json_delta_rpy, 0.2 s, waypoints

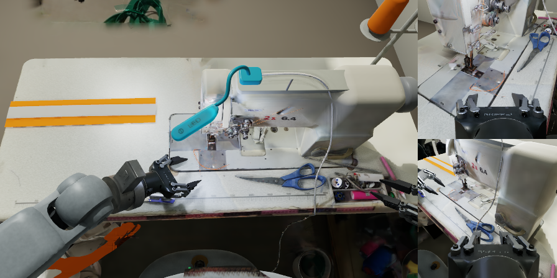R 241 -375 167, 58 53 -62, 67 -74 0, 36. L 338 23 33, 40 -68 -61, -86 -50 0, 68. Camera 99 26 756, 41 -6 -91, -5 -100 5

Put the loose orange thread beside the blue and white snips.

{"right": {"position": {"x": 0.4, "y": -0.6, "z": 0.2}, "rotation": {"roll": -0.1, "pitch": -0.1, "yaw": 0.6}, "grip": 0.36}, "left": {"position": {"x": 4.1, "y": -7.5, "z": -6.0}, "rotation": {"roll": 0.2, "pitch": 0.1, "yaw": -0.1}, "grip": 0.67}}
